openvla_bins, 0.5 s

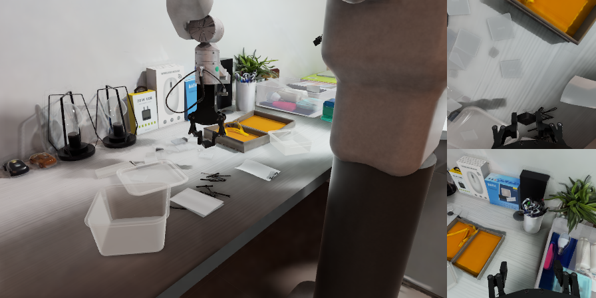R 318 -362 1064, -77 39 50, 34 -40 85, 70. L -41 -26 795, -2 96 30, 97 8 -22, 28. Camera 361, 0 -92 -39

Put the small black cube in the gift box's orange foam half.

128 128 128 128 128 128 255 153 114 161 140 136 127 77
